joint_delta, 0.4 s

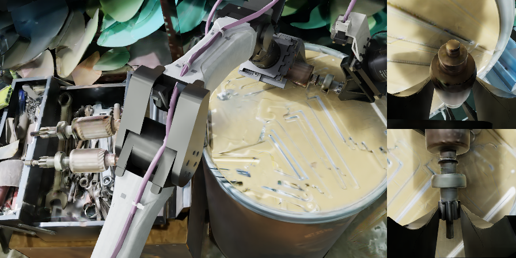R joints -10 132 99 -42 -42 -67, 484 -207 27, 30 63 -71, 89 -45 -3, 26. L joints -25 152 132 -42 11 -89, 529 -113 28, 35 -37 -86, 78 -39 48, 49. Camera -1 7 697, 51 11 -86, 5 -99 -9

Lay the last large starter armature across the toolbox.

R489363439413499485474 L480351376470495482457
